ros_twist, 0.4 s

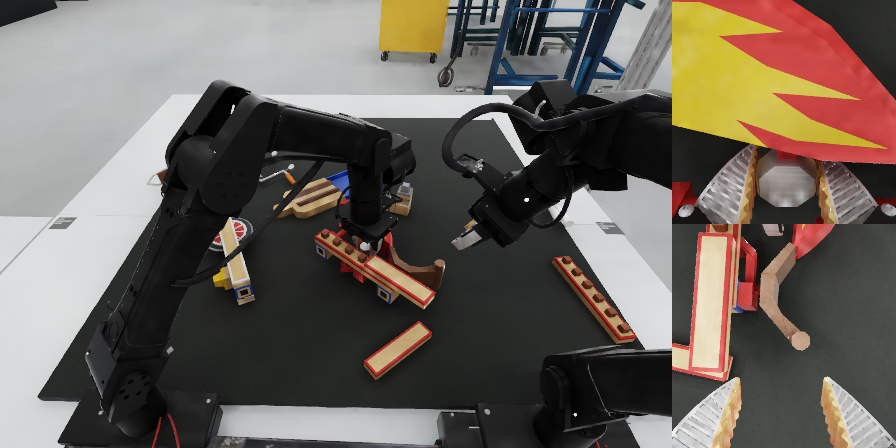R 220 -183 192, 30 37 -88, 79 -62 1, 40. L 327 -34 52, 6 -5 -100, -65 -76 0, 26. Camera -195 -3 566, 75 4 -66, 4 -100 -1

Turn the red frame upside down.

right_twist: {linear: {x: 0.000, y: 0.000, z: 0.000}, angular: {x: 0.00, y: 0.00, z: 0.00}}
right_gripper: {position: 0.039}
left_twist: {linear: {x: 0.001, y: 0.001, z: -0.001}, angular: {x: 0.00, y: 0.00, z: 0.00}}
left_gripper: {position: 0.000}
